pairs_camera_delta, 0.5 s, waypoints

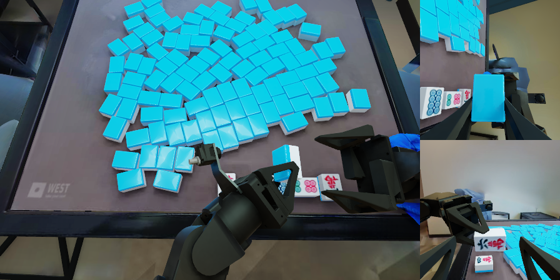R 174 36 336, -96 -15 -22, 6 -92 38, 79. L 114 49 349, 74 -49 46, 33 -34 -88, 35. Camera 485, -1 -37 -93

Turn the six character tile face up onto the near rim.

R: position x=-32 y=+4 z=-2 rotation rx=+0.1 ry=-0.8 rz=-2.9 grip=+1 | L: position x=-3 y=+4 z=-19 rotation rx=+0.2 ry=+16.2 rz=-7.7 grip=-10
